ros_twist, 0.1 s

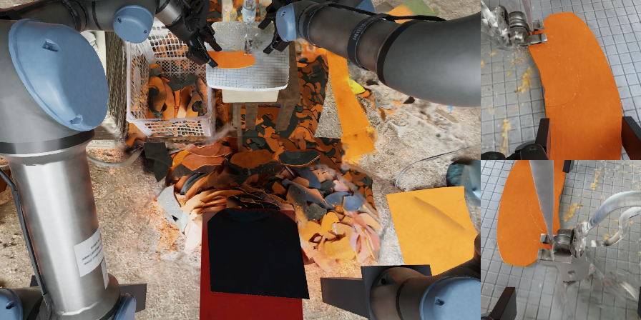R 727 -100 24, -7 58 -81, 99 12 0, 87. L 680 42 13, -12 -57 -81, -98 20 1, 53. Camera 74 -9 758, 35 -2 -94, -2 -100 1

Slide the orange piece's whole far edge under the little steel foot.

right_twist: {linear: {x: 0.035, y: -0.003, z: -0.007}, angular: {x: 0.05, y: -0.02, z: 0.00}}
right_gripper: {position: 0.088}
left_twist: {linear: {x: 0.057, y: 0.028, z: -0.001}, angular: {x: 0.00, y: 0.00, z: 0.00}}
left_gripper: {position: 0.042}
